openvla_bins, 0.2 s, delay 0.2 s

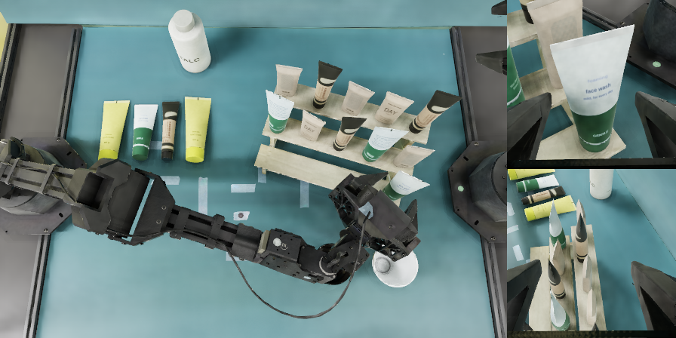R 268 -149 423, -78 -19 60, 41 -88 24, 62. L 250 37 663, 71 -53 46, 67 71 -22, 60. Camera 778, -3 -27 -96

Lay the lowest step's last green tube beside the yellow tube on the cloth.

128 128 128 128 128 128 255 132 126 130 128 128 128 247
